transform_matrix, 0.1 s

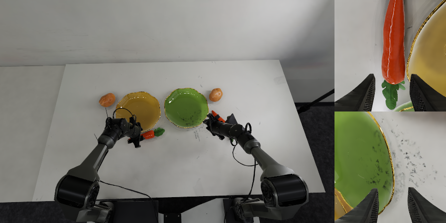R 376 -187 85, 47 35 -81, -64 -49 -59, 32. L 333 148 86, 13 -28 -95, 97 22 7, 37. Camera 76 28 941, 40 -1 -91, -3 -100 0
right matrix: 0.605 -0.641 0.473 0.376 -0.796 -0.491 0.353 -0.187 0.006 -0.590 -0.807 0.085; gripper: 0.032
left matrix: -0.191 0.973 0.128 0.333 0.934 0.220 -0.283 0.148 -0.303 0.066 -0.951 0.086; gripper: 0.037

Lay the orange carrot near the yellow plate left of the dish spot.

right matrix: 0.604 -0.642 0.472 0.376 -0.797 -0.490 0.353 -0.187 0.005 -0.590 -0.807 0.085
left matrix: -0.130 0.980 0.153 0.323 0.932 0.173 -0.317 0.195 -0.337 0.101 -0.936 0.068; gripper: 0.036
